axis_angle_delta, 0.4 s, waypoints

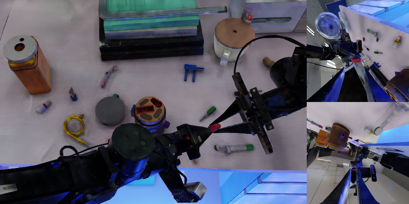R 251 -120 125, -24 90 -36, -86 -37 -34, 13. L 225 -79 150, 49 -80 -35, 14 47 -87, 40. Camera 6 3 682, 48 1 -88, 0 -100 -1

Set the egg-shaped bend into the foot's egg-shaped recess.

right position: 0.0 0.1 0.1; rotation: 0.74 0.44 0.51 0.1; gripper: 0.6
left position: 1.7 -2.6 -1.4; rotation: -0.49 0.67 -0.55 0.8; gripper: 3.9
